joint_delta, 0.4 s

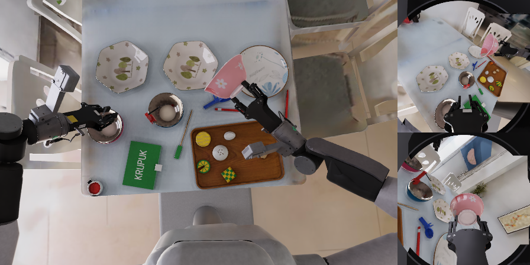R joints 55 76 -98 -121 2 -3 -30, 427 -105 235, 77 64 -6, 38 -38 85, 59. L joints 2 68 -11 -113 -42 61 -56, 392 261 239, 33 -57 -75, -71 -67 21, 25. Camera 201 25 1012, 15 -1 -99, -6 -100 0

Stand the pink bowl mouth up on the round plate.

R392321551708370413266459 L125392821568450556513499
